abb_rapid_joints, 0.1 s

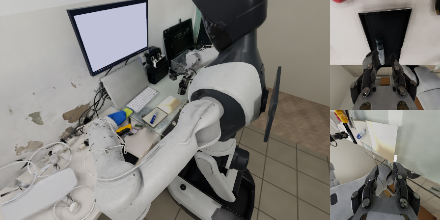R joints -148 8 132 -119 49 12 47, 287 -189 81, 1 71 -71, -9 -70 -70, 37. L joints 12 -11 -1 -105 -3 26 -69, 334 407 31, -1 0 -100, 5 -100 0, 30. Camera -45 530 747, 37 -57 -74, -83 -55 1
T_ROB_R: MoveAbsJ [-148.0,7.7,131.8,-118.8,48.5,12.1,46.9], vmax, fine, tool0;
T_ROB_R: g_MoveTo 37.3;
T_ROB_L: MoveAbsJ [12.3,-10.9,-0.6,-104.8,-3.1,26.3,-68.9], vmax, fine, tool0;
T_ROB_L: g_MoveTo 29.7;

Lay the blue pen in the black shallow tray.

T_ROB_R: g_MoveTo 38.1;
T_ROB_L: MoveAbsJ [10.4,-12.7,-1.5,-106.9,-1.5,24.9,-71.3], vmax, fine, tool0;
T_ROB_L: g_MoveTo 30.3;
